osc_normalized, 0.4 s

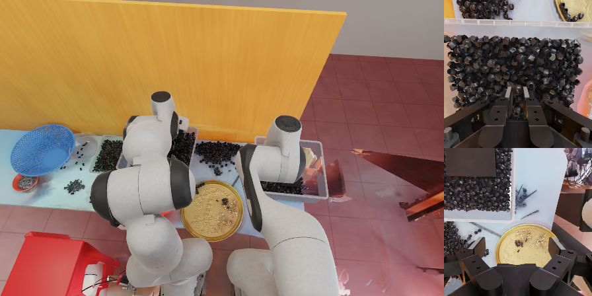R 327 -150 322, 0 2 -100, -100 -1 0, 85. L 515 265 186, 0 4 -100, -100 4 0, 13. Camera -84 -3 1178, 52 3 -86, 7 -100 1

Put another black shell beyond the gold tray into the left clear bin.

[0.000, 0.000, 0.000, 0.000, 0.000, 0.000, -1.00, 0.004, 0.016, -0.077, -0.003, 0.006, 0.000, 1.00]
